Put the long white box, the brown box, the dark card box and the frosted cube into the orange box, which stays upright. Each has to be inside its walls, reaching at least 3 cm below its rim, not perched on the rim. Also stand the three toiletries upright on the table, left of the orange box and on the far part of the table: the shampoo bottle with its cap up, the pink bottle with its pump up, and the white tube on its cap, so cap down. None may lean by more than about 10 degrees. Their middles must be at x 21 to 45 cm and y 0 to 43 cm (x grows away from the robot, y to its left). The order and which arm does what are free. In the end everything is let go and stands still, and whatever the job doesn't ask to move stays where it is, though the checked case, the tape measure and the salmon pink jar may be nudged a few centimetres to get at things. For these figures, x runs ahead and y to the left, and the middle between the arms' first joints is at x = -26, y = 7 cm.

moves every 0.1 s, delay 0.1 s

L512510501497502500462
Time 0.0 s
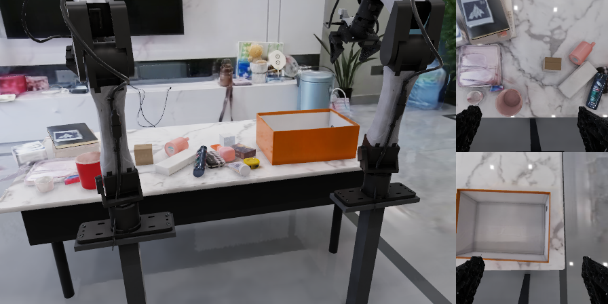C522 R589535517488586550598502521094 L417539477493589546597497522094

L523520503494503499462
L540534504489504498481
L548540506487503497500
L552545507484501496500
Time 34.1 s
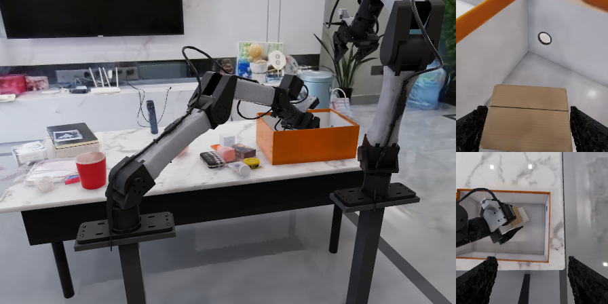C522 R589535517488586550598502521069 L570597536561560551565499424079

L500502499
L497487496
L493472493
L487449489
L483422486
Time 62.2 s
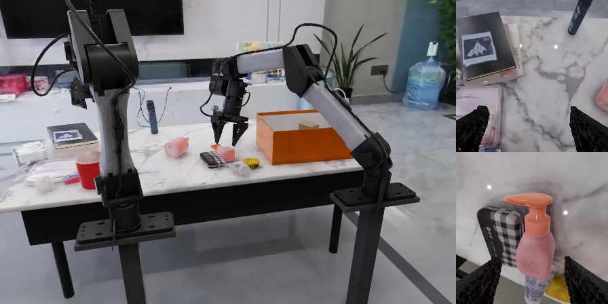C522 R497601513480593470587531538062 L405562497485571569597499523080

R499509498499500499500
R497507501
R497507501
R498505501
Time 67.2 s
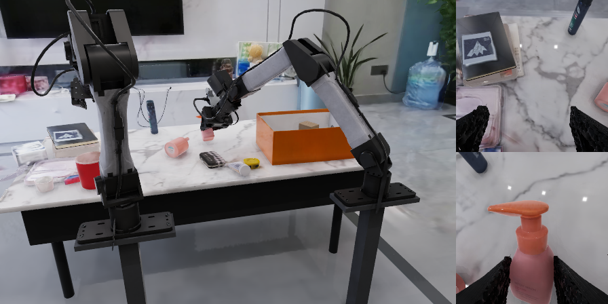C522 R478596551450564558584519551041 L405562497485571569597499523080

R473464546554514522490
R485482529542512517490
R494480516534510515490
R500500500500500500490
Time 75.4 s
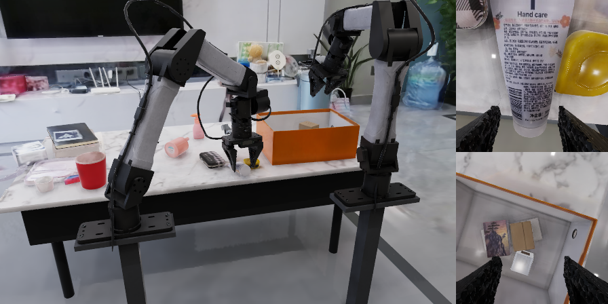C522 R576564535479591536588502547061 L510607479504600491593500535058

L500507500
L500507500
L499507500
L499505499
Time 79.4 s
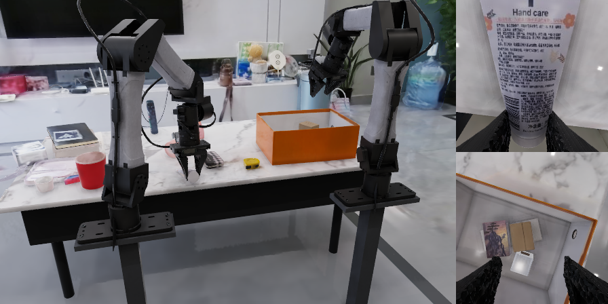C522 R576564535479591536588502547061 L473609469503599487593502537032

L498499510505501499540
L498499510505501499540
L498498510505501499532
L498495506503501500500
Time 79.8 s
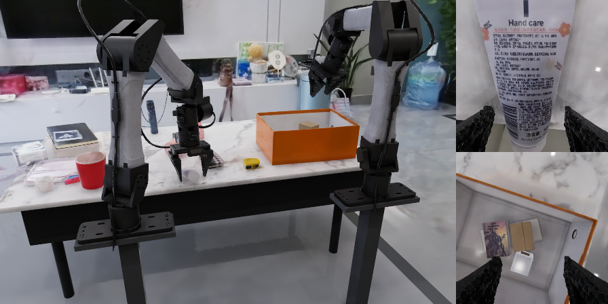C522 R576564535479591536588502547061 L473610471504599490593500536070

L499495503
L499495501
L499495500
L497493497489499496500
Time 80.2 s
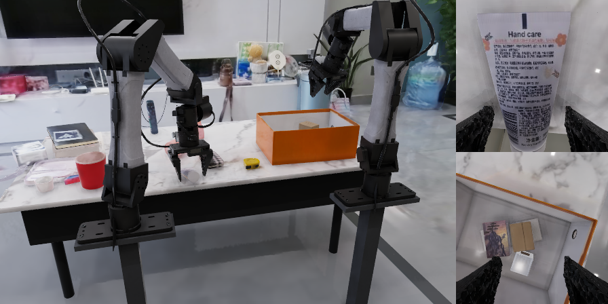C522 R576564535479591536588502547061 L473610472504600492594500535070

L494492494477499493500
L496495500471499490500
L501504499466502489500
L505506488472503491500
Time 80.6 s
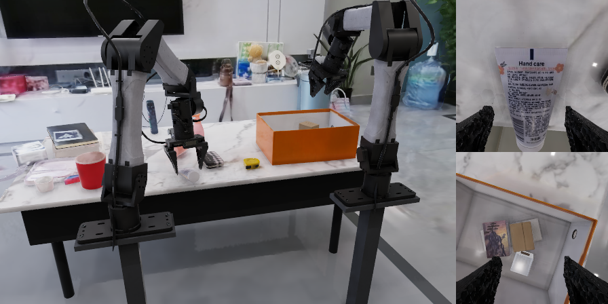C522 R576564535479591536588502547061 L470608478509598481593499538070

L507501482480503493500
L507496478486502495500
L506496483489500497500
L506498486490500497500
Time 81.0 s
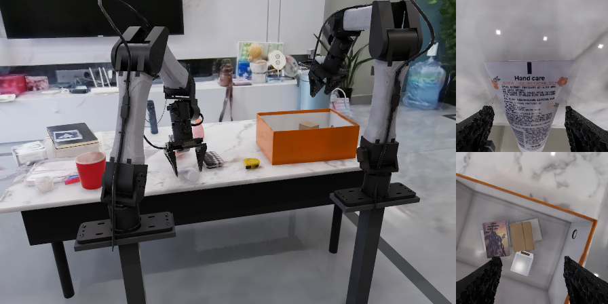C522 R576564535479591536588502547061 L470609478513594468594499535070

L505498488491499498500
L504500490492499498500
L503501491494500499500
L502502494496500500500
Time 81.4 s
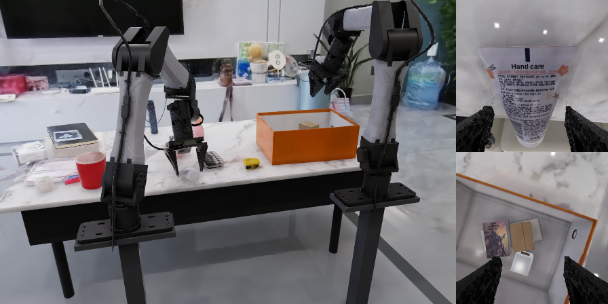C522 R576564535479591536588502547061 L471608475515592463593499536070

L501501497
hold
hold
hold
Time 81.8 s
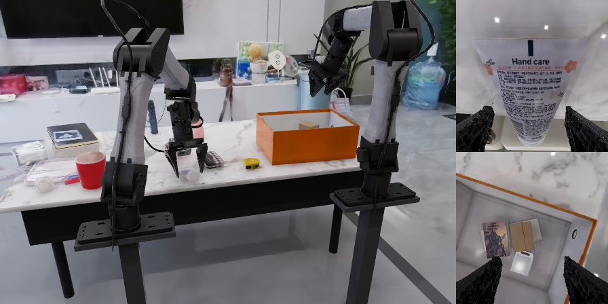C522 R576564535479591536588502547061 L471609474515591461593500536070

L500500501501500500460
L499500501501500500460
L499500501501500500460
L500500501501500500465
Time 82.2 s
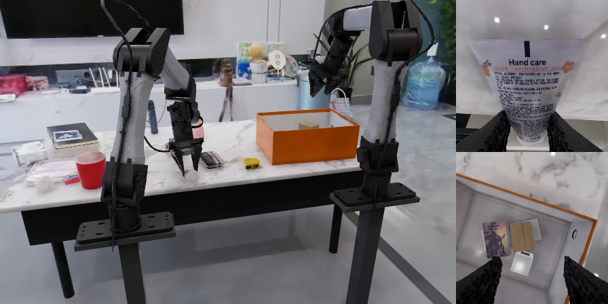C522 R576564535479591536588502547061 L471609474516591461593500536036

L500500501501500500466
L500500501501500500466
L500489505505501500490
L501477509510503500490
L492461527521501502490
L484446544531500503490
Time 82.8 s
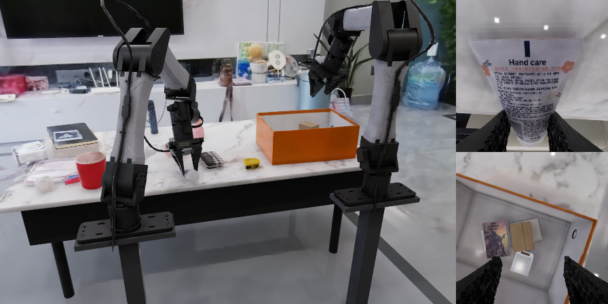C522 R576564535479591536588502547061 L471608475516591462593499536036

L468444567543498506490
L453451581551495508490
L441463591557494511490
L438469597561496512490
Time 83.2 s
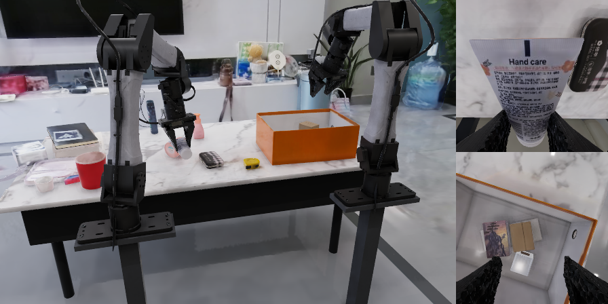C522 R576564535479591536588502547061 L463593491513599497592489537036

L440469592561499514490
L443463592563500515490
L446453588563501516490
L448444585562502517490
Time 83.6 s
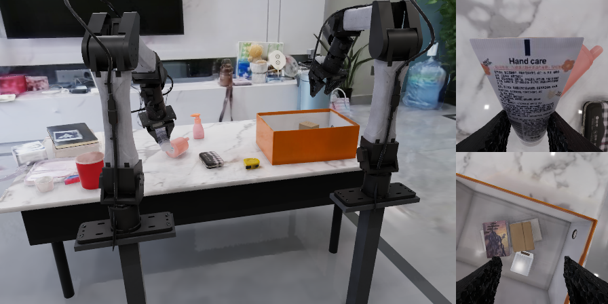C522 R576564535479591536588502547061 L445593509502592540593483533036

L450437580561502518490
L451433574559502519490
L452437568556501519490
L454445563553501519490
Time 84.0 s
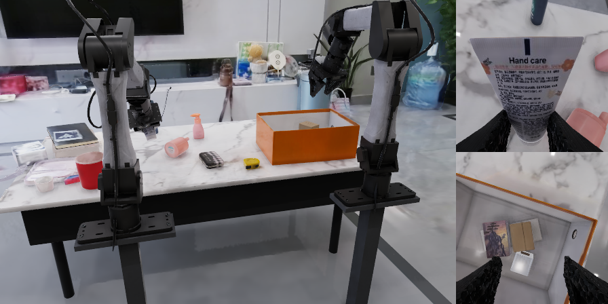C522 R576564535479591536588502547061 L431588525493567574596484524036

L460462556547501518490
L466471548544502518490
L479477537539503517490
L488479526536502516490
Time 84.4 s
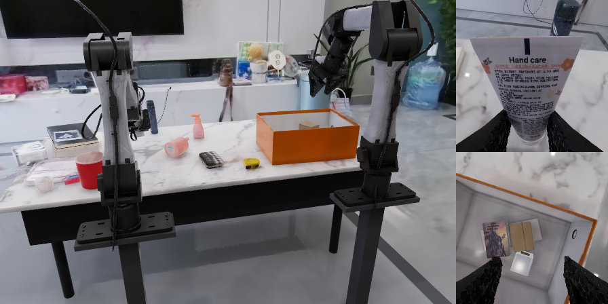C522 R576564535479591536588502547061 L419593539486544589598491520036

L496477516530502513490
L499476511526501510490
L502492504513502506490
L504512498502502503490
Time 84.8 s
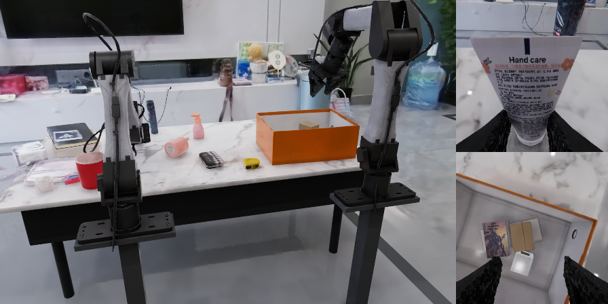C522 R576564535479591536588502547061 L417601543485532593598497517036

L503509497
L503507497
L502507496
L502507496
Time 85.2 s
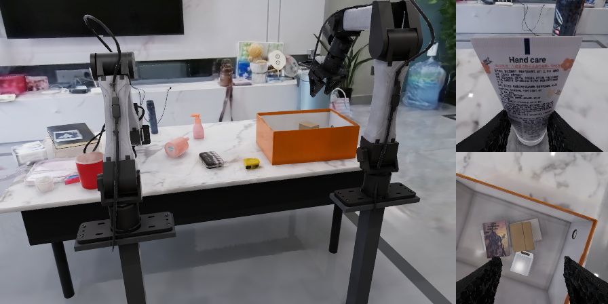C522 R576564535479591536588502547061 L417601543485531594599499516036

L502507496
L502507496
L502507496
L502506496
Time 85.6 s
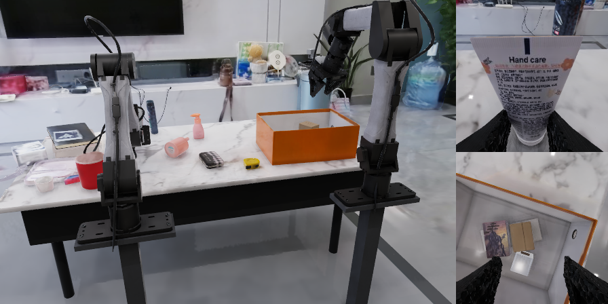C522 R576564535479591536588502547061 L417601543485530594599499516036

L502506497
L501506497
L501506498
L501506498
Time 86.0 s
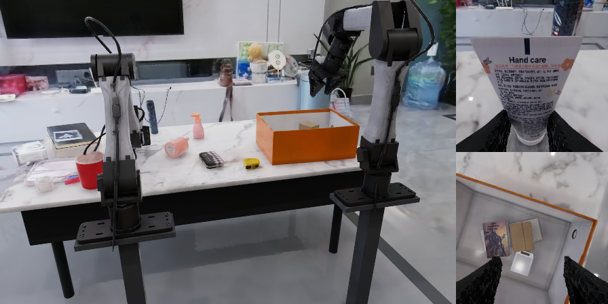C522 R576564535479591536588502547061 L417601543485528595599500516036

L501506498
L501506498
L501506498
L501505498
L501505498
L501505498
L501505498
L501504499
L501504499
L501504499
L501504499
L501504499
L501503499
L501503499
L501503499
L501503499
L500503499
L501503499
L501503499499500499528
L500503499499500499528
L500502500499500500524
L496475510509499501500
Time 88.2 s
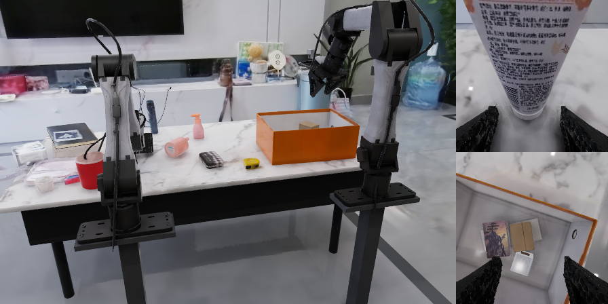C522 R576564535479591536588502547061 L419609540486537592599499515062

L496475511509499501500
L496475511509499501500
L498468500507500501500
L500461490504501501500
L503447477500504501500
L504433472497507501500
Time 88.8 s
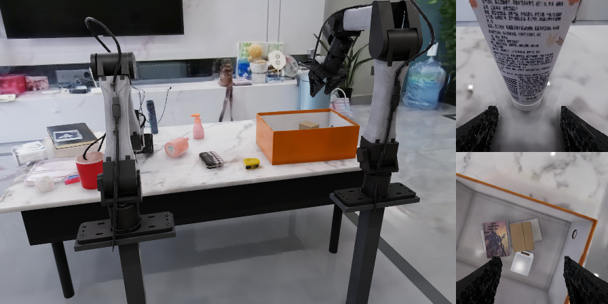C522 R576564535479591536588502547061 L420609536488541590599500514062

L503422475497508501500
L501410482501509502500
L496406486503509503500
L494408487504509504500
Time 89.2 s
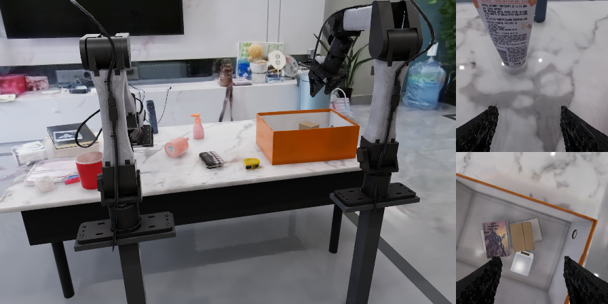C522 R576564535479591536588502547061 L425601521498560580600496505062

L491410495507507504500
L489411501511506505500
L489423510515504505500
L488431516518502506500
